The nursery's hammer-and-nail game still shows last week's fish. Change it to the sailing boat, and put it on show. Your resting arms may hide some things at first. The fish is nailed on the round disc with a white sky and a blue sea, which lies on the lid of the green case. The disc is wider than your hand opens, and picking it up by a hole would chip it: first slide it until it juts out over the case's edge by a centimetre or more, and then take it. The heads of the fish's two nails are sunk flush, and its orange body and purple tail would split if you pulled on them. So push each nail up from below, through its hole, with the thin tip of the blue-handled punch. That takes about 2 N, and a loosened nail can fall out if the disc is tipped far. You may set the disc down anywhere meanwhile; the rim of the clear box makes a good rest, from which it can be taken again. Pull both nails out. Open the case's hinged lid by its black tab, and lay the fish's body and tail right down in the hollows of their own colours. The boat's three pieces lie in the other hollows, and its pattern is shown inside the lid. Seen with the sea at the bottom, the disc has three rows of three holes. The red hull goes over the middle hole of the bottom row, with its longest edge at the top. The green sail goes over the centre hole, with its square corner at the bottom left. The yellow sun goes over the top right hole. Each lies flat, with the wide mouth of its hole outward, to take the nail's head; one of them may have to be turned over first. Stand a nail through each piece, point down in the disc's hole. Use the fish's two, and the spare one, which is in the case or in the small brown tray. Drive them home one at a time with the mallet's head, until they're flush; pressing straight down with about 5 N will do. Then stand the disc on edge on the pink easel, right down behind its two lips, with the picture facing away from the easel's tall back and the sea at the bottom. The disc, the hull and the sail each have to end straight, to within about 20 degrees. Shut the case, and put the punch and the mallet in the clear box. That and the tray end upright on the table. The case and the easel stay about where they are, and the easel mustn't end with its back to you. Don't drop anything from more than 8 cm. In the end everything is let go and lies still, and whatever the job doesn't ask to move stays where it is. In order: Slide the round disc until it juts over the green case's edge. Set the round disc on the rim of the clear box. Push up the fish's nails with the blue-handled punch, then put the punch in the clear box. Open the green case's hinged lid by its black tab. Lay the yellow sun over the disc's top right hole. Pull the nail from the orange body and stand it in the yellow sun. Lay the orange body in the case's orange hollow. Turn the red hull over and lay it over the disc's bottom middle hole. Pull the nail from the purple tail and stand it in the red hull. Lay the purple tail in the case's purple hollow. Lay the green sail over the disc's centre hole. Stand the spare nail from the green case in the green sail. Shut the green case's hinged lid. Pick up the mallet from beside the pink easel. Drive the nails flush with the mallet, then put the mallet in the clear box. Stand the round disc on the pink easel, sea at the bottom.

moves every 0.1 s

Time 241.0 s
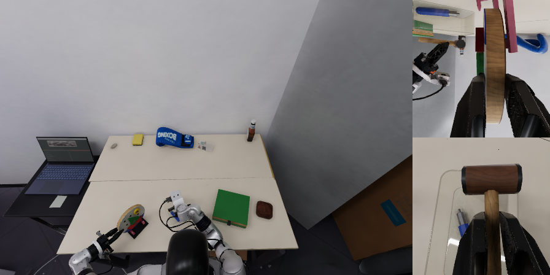C547 R462734351464572559587504548013e510712303 L401726317557532576419505559016e408692259

R493505496499502499490 L500503499
R493511498499505499490 L499506498499500499490
R496514501500508498490 L499510497
R499523502500507498490 L499513496
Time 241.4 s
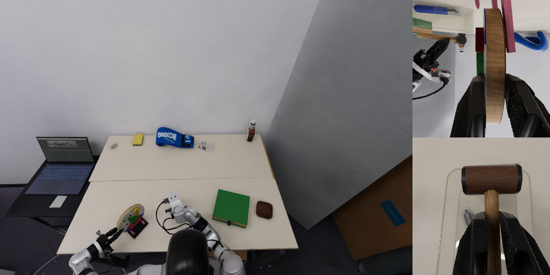C547 R459737350467573560590504544013e508712302 L401726317558530576419505559016e409694260

R500528502500505499490 L499516495497501500490
R501530501 L500517495497501501490
R500528500 L501517496497501501490
R500521500 L500515495497501501490
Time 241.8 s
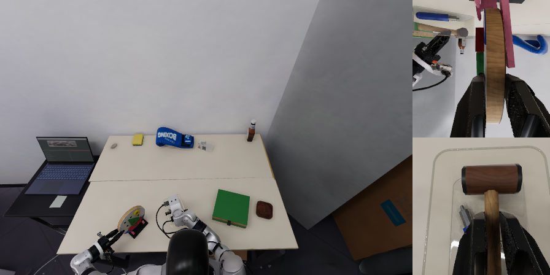C547 R458746350469573561591504542013e508715300 L401730317558530576420506559016e409698262

R501516501 L500512496
R501509502 L500509496
R501506501500500501490 L501507496
R501504501500500500505 L501506498498501501508
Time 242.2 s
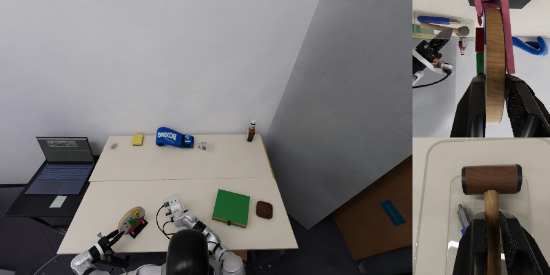C547 R458748350468572561591504542013e508715300 L401732316558531575420506559016e410700264

R501503501 L501505499
R501501501500501500514 L501505499498500501514
R500498501501501501507 L500507497497500501513
R499494501501500501512 L500505498497501501519
